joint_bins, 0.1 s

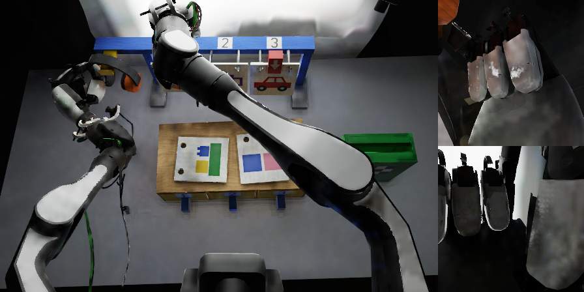R joints 1 -123 119 -57 -47 1, 596 142 246, 4 60 -80, -100 8 1, 25, tips 40 99 68, 43 48 74, 26 76 4, 40 74 -8, 53 73 -26. L joints 47 -94 119 -85 -74 24, 637 358 148, 82 -27 50, 27 96 8, 6, tips 37 -89 67, 36 -56 69, 20 -73 12, 33 -72 -2, 47 -71 -16. Camera 145 -4 862, 35 6 -93, -1 -100 -7

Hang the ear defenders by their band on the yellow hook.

128 128 128 128 128 128 58 128 128 128 128 128 128 128 128 128 128 128 128 128 128 128 128 127 130 128 129 128 0 128 128 128 128 128 128 128 128 128 128 128 128 128 128 128
